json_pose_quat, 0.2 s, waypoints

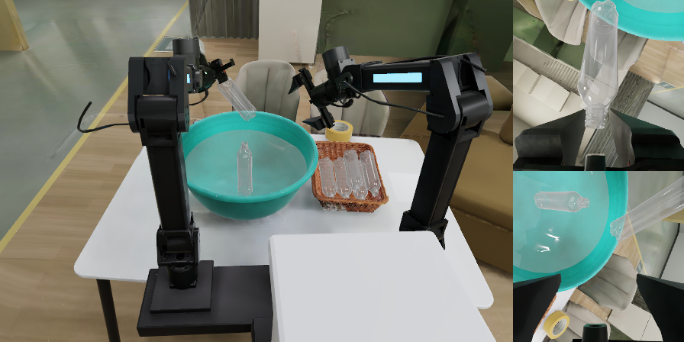R 428 -40 368, 62 47 -63, 45 45 77, 85. L 502 182 428, 86 -38 -33, 19 86 -48, 26. Camera -466 128 847, 78 -5 -62, -5 -100 1
{"right": {"position": [0.428, -0.040, 0.368], "rotation": [0.207, 0.366, 0.826, 0.375], "gripper": 0.085}, "left": {"position": [0.502, 0.182, 0.428], "rotation": [0.513, -0.051, 0.815, -0.264], "gripper": 0.026}}

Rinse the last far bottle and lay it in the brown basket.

{"right": {"position": [0.429, -0.030, 0.381], "rotation": [0.220, 0.409, 0.768, 0.442], "gripper": 0.086}, "left": {"position": [0.477, 0.177, 0.441], "rotation": [0.548, -0.123, 0.769, -0.305], "gripper": 0.000}}
